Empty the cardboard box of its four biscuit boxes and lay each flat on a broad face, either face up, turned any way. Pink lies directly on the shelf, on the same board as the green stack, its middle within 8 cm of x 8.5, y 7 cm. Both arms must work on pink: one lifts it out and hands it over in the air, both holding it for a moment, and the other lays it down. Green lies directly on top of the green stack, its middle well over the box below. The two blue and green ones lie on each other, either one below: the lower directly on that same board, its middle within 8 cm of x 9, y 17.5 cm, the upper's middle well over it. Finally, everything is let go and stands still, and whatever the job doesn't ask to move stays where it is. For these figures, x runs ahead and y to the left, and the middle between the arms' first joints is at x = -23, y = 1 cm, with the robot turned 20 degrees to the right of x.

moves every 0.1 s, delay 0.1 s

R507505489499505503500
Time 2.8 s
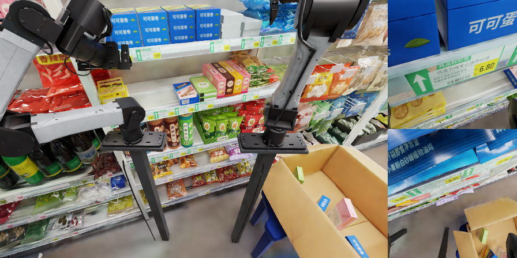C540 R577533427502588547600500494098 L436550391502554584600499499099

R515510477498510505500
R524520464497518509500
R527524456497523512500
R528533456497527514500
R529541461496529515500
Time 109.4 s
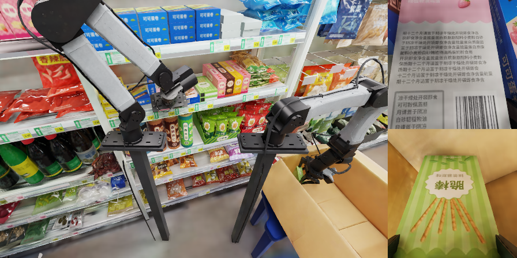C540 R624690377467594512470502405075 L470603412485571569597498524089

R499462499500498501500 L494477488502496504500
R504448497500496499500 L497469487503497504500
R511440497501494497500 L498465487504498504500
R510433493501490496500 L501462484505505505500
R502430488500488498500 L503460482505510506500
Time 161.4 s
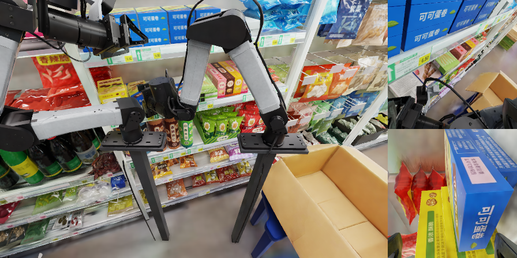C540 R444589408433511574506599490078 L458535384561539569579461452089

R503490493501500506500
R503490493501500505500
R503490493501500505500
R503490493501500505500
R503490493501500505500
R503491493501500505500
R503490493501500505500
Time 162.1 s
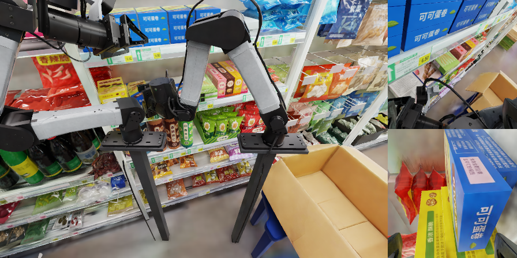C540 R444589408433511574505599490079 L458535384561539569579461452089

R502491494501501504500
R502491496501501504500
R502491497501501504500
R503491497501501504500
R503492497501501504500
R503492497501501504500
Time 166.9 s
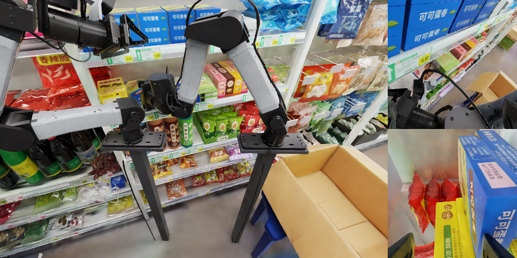C540 R443584413436505576498600492058 L458535384561539569579461452089

R492507504499498497500
R492507504499498497500
R493507504499498497500
R493507503499498497500
R493507503499498497500
R493506504499498497500
R493507504499498497500
R493506503499498498500
R493506503499498498500
R493506504499498498500
R493506504499498498500
R493506503499498498500
R493506504499498498500
R493506504499498498500
R493506503499498498500
R493506503499498498500
R493506504499498498500
R493506504499498498500
R493506504499498498500
R493506504499498498500
R493506503499498498500
R494506503499498498500
R496506501
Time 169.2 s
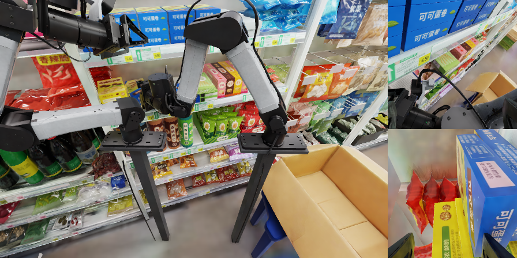C540 R442585414435506576499600491058 L458535384561539569579461452089

R497505501
R497504501
R497503501
R497503501
R497503501
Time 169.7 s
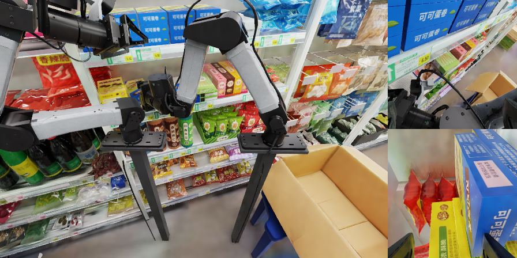C540 R442586414435506576499600491058 L458535384561539569579461452089

R498503501
R499502501
hold
hold
hold
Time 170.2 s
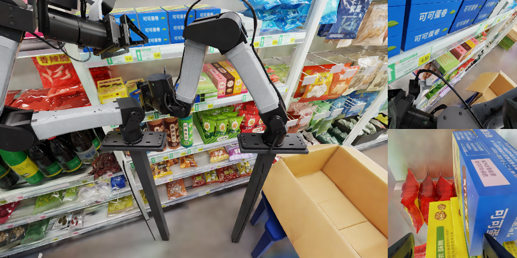C540 R441586414434507575500600491058 L458535384561539569579461452089

R503499495
R506497490500499500500
R511496483501498499500
R517495476502497497500
R521490470505496491500
R521479468510495488500
R523473473515495480500
R528478479520496472500
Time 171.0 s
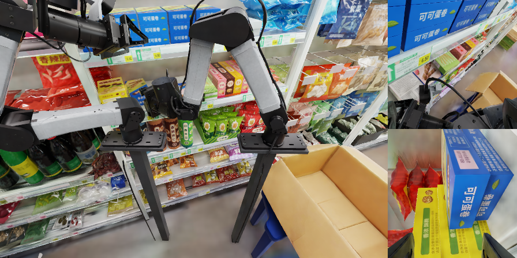C540 R446588406431513571513599494058 L458535384561539569579461452089

R533484485523497465532
R537489489525498460532
R540492492527498458517
R543494494527498456500
R545497496528498455500
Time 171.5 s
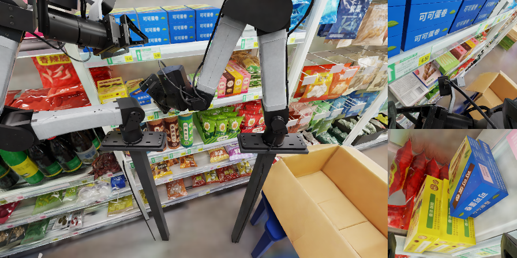C540 R456581401432521570548585520089 L458535384561539569579461452089

R546497497528497454500
R547497497528497454500
R548497497527497454500
R547497497526497457500
R546497498525497458500
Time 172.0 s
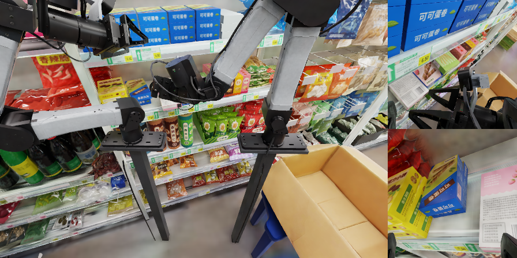C540 R469578400440530574578544545089 L458535384561539569579461452089

R540498499521498466500
R534496499517499473500
R527497499513500481500
R522498499510501487500
R518499500507502492500
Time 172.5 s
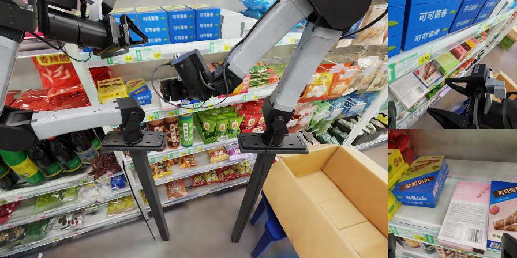C540 R478576400446534577583508555089 L458535384561539569579461452089

R515499500505503495500
R513498500504503497500
R513497499504503498500
R512496499504503499500
R512496499504503499500
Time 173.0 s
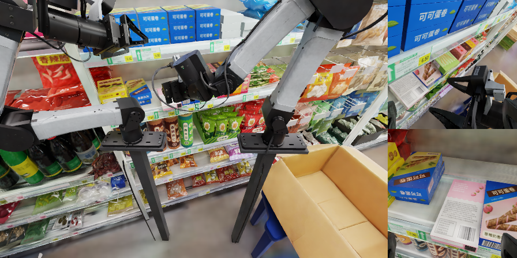C540 R479576400447535578583503555089 L458535384561539569579461452089

R512496500504503499500
R512496500503503499500
R511496500503502499500
R511496500503502500500
R511495500503502500500
